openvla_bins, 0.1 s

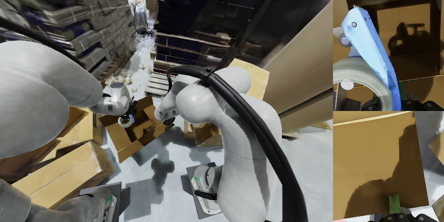R 34 140 888, 10 74 67, 81 -46 38, 0. L -293 55 775, -9 57 82, 80 -45 40, 28. Camera 1163, 9 -56 -82

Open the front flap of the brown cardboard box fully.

128 128 128 128 128 128 0 128 128 128 128 128 128 1
